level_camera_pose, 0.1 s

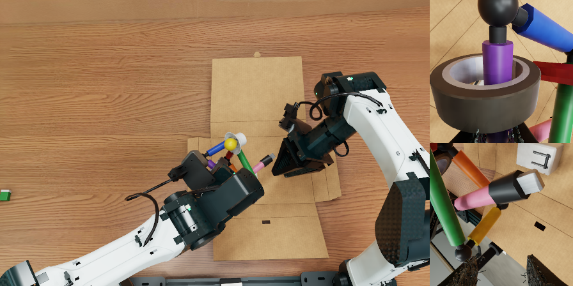R 136 739 218, -60 71 -37, 73 67 10, 31. L 16 755 207, 18 78 60, 61 -57 55, 14. Camera 895, -1 93 36, 100 1 0
R534685305440571463573567510031 L504689302518578560561443555014

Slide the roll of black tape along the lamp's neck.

R535676304422556473554583516032 L504690300516576563552439560000
